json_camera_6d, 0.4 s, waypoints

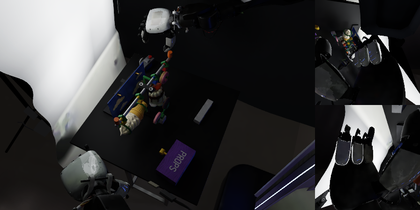R -7 -241 986, -29 71 64, 92 39 -1, 66, tips 33 117 73, 36 26 80, 22 74 7, 37 72 -7, 50 71 -23. L -120 181 630, 36 7 93, -75 -56 34, 58, tips 22 -113 80, 22 -29 82, 19 -76 9, 34 -74 0, 49 -77 -18. Camera 832, 0 -54 -84
{"right": {"position": [-0.007, -0.241, 0.986], "rotation": [0.257, -0.587, 0.768, 0.920, 0.391, -0.010], "gripper": 0.066, "thumb": [0.033, 0.117, 0.073], "index": [0.036, 0.026, 0.080], "middle": [0.022, 0.074, 0.007], "ring": [0.037, 0.072, -0.007], "little": [0.050, 0.071, -0.023]}, "left": {"position": [-0.120, 0.181, 0.630], "rotation": [-0.547, 0.824, 0.150, -0.754, -0.563, 0.340], "gripper": 0.058, "thumb": [0.022, -0.113, 0.080], "index": [0.022, -0.029, 0.082], "middle": [0.019, -0.076, 0.009], "ring": [0.034, -0.074, 0.000], "little": [0.049, -0.077, -0.018]}}

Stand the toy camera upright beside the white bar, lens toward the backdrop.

{"right": {"position": [-0.053, -0.203, 1.055], "rotation": [0.547, -0.300, 0.782, 0.779, 0.526, -0.342], "gripper": 0.071, "thumb": [0.033, 0.116, 0.073], "index": [0.036, 0.027, 0.080], "middle": [0.022, 0.074, 0.007], "ring": [0.037, 0.072, -0.007], "little": [0.050, 0.071, -0.023]}, "left": {"position": [-0.120, 0.180, 0.630], "rotation": [-0.547, 0.824, 0.149, -0.754, -0.562, 0.339], "gripper": 0.063, "thumb": [0.022, -0.112, 0.080], "index": [0.022, -0.029, 0.082], "middle": [0.019, -0.076, 0.009], "ring": [0.034, -0.074, 0.000], "little": [0.049, -0.077, -0.018]}}
